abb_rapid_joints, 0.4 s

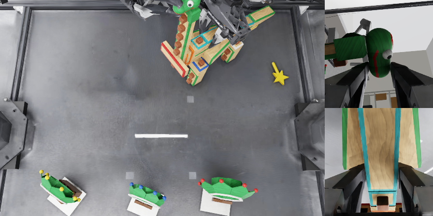R joints -43 11 9 20 67 95, 229 -118 141, -20 27 -94, -82 -58 0, 31. L joints 42 16 0 -97 78 22, 173 -27 354, -57 -82 5, -3 8 100, 24. Camera -156 -1 806, 29 0 -96, 0 -100 0
T_ROB_R: MoveAbsJ [-42.7,10.7,9.1,19.6,66.9,95.0], vmax, fine, tool0;
T_ROB_R: g_MoveTo 31.1;
T_ROB_L: MoveAbsJ [42.4,16.3,0.2,-96.6,78.5,21.9], vmax, fine, tool0;
T_ROB_L: g_MoveTo 23.9;

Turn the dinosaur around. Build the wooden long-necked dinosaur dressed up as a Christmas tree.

T_ROB_R: g_MoveTo 0.0;
T_ROB_L: MoveAbsJ [42.4,16.8,0.7,-93.8,78.3,21.6], vmax, fine, tool0;
T_ROB_L: g_MoveTo 0.0;
